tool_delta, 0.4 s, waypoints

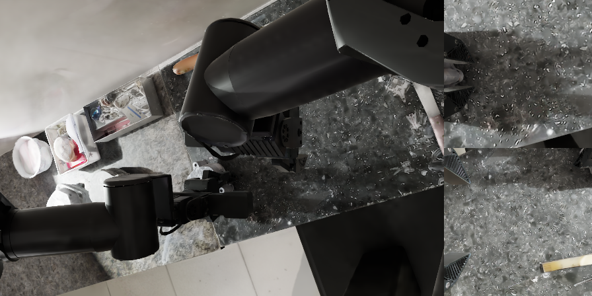R -203 710 -23, 0 100 0, 0 0 100, 89. L -396 826 -163, 2 100 0, 7 0 -100, 31. Camera 851, -46 89 -8, 89 46 0

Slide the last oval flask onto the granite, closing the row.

R500500500500500500500 L482508499500500511499
